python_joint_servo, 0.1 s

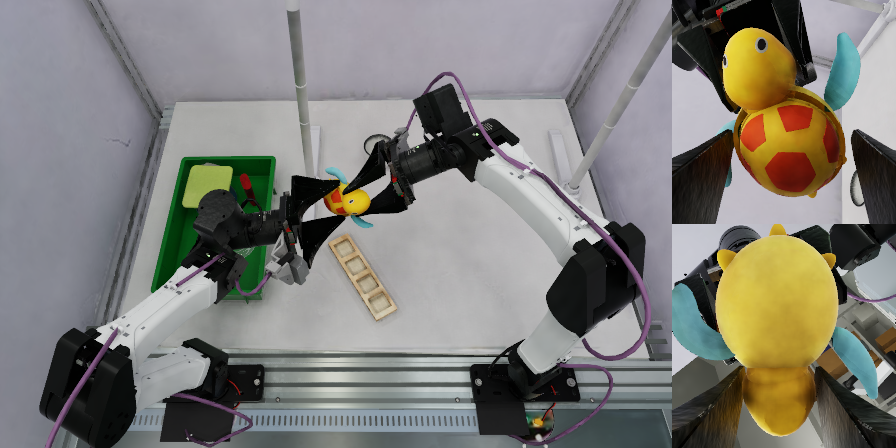R joints 29 95 90 -47 -60 72, 239 16 311, -16 91 -39, -45 -42 -79, 43. L joints -26 62 32 36 58 68, 242 50 291, 10 -99 7, -29 -10 -95, 73. Camera -171 20 941, 50 4 -87, 1 -100 -4
right.servo_j([0.513, 1.657, 1.568, -0.819, -1.050, 1.264])
right.gripper.move(0.043)
left.servo_j([-0.460, 1.080, 0.553, 0.636, 1.016, 1.180])
left.gripper.move(0.073)

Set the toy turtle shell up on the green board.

right.servo_j([0.513, 1.659, 1.567, -0.817, -1.048, 1.262])
right.gripper.move(0.020)
left.servo_j([-0.460, 1.080, 0.553, 0.626, 1.016, 1.183])
left.gripper.move(0.063)
